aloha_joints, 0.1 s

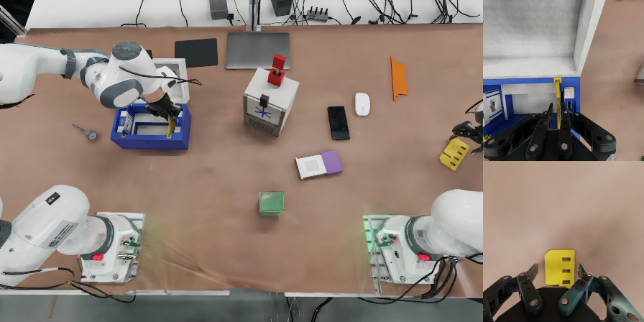R joints -32 16 -8 -145 4 161 -2, 339 -825 24, -2 0 -100, -67 -74 1, 85. L joints 53 23 -74 -140 35 141 -48, 434 326 111, 0 0 -100, -3 -100 0, 18. Camera -16 32 933, 31 2 -95, 0 -100 -2
[0.931, 0.398, -1.296, -2.444, 0.612, 2.463, -0.832, 0.21, -0.567, 0.271, -0.147, -2.533, 0.067, 2.811, -0.035, 1.00]

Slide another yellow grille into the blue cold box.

[0.931, 0.398, -1.296, -2.444, 0.612, 2.463, -0.832, 0.22, -0.596, 0.314, -0.120, -2.522, 0.098, 2.859, -0.071, 1.00]
